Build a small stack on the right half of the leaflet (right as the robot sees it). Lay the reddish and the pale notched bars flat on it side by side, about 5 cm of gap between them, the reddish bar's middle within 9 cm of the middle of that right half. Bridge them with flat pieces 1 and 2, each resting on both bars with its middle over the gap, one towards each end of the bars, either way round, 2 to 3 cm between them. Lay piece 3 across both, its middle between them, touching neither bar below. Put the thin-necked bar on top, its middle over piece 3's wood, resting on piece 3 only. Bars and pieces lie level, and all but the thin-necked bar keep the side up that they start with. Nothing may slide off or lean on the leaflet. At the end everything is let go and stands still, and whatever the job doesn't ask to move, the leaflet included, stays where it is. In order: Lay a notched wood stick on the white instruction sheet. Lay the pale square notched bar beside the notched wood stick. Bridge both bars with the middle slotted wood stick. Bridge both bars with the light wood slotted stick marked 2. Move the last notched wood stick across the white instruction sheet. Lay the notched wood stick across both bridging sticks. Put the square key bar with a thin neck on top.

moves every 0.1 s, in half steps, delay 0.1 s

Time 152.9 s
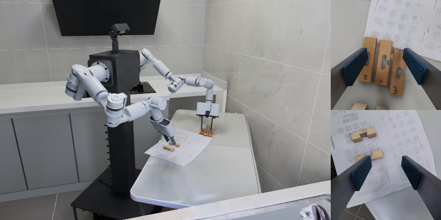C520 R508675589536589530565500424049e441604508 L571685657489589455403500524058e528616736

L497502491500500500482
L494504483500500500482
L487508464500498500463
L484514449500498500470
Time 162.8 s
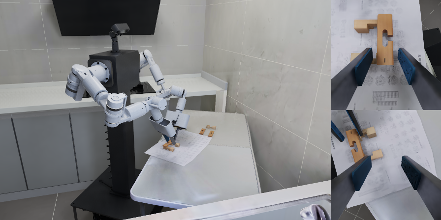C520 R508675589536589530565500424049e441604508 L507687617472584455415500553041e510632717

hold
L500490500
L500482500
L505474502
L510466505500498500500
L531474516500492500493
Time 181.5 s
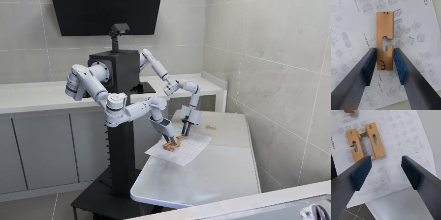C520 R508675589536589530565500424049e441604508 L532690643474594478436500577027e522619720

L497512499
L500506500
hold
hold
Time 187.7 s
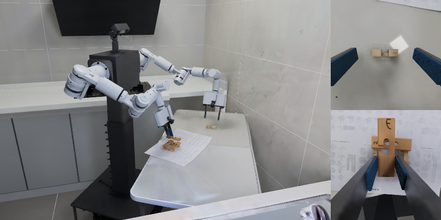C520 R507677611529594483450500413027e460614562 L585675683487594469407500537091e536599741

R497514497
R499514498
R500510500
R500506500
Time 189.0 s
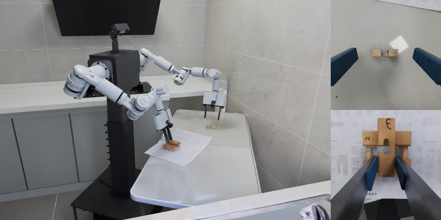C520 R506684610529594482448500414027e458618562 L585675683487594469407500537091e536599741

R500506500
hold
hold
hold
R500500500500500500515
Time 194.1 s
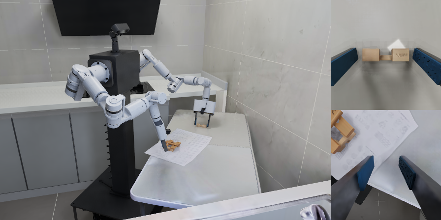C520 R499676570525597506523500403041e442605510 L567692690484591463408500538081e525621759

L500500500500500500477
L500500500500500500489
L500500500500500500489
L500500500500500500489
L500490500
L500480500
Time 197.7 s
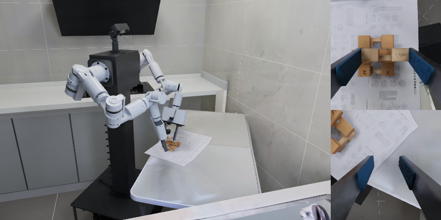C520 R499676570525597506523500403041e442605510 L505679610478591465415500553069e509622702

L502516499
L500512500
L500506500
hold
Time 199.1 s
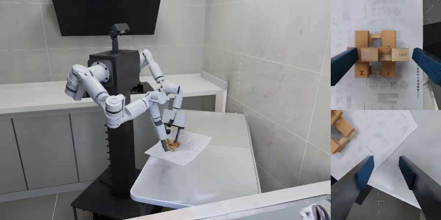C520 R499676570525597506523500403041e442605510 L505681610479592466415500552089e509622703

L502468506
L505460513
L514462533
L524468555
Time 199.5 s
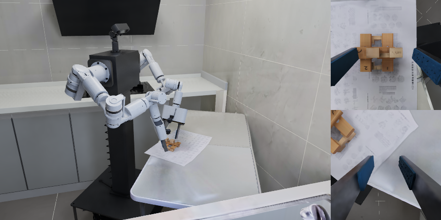C520 R499676570525597506523500403041e442605510 L506673614479592466415500553089e512621706

L535476581
L542480600
L542484593
L535486579
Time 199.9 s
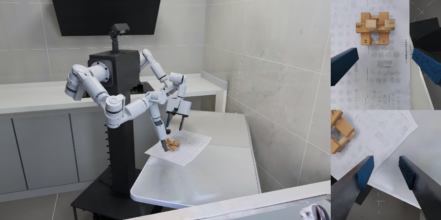C520 R499676570525597506523500403041e442605510 L516668634479592466415500552089e518623719

L523492553
L513496531
L505496515
hold
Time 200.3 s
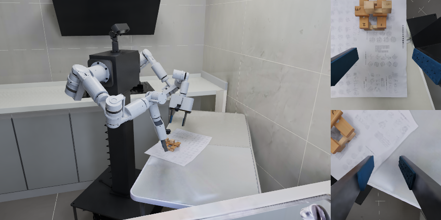C520 R499676570525597506523500403041e442605510 L518667641479592466415500552089e520624725

hold
hold
hold
hold
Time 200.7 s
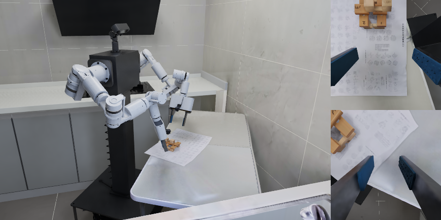C520 R499676570525597506523500403041e442605510 L518667641479592466415500552089e520624726

hold
hold
hold
hold
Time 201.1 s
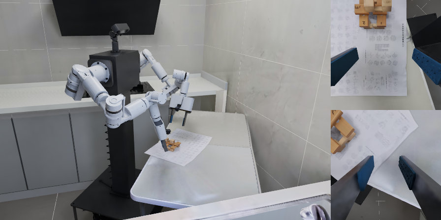C520 R499676570525597506523500403041e442605510 L518667641479592466415500552089e520624726

hold
hold
hold
hold
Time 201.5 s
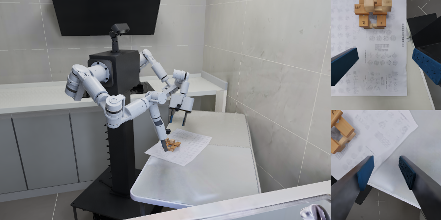C520 R499676570525597506523500403041e442605510 L518667641479592466415500552089e520624726

done
